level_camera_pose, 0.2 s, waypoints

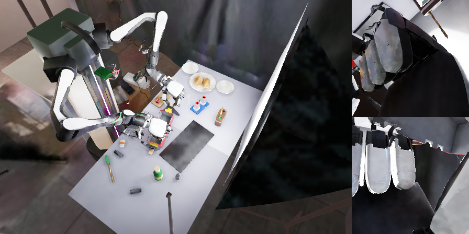R -89 1108 663, 22 75 63, -94 -2 35, 82, tips 29 124 74, 30 14 81, 22 74 4, 40 70 -7, 51 71 -24. L -28 1086 824, -24 65 -72, 95 -1 -32, 19, tips 36 -92 81, 36 -45 82, 20 -70 21, 33 -71 6, 48 -69 -7. Camera 1161, 0 83 56, 100 0 0
R478777416522575563406498535082t500500500i500500500m500500500r500500500l500500500 L493771456476565428595499468019t500500500i500500500m500500500r500500500l500500500

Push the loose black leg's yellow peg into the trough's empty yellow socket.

R478777416522575563406498535039 L493772455476565428595499468001
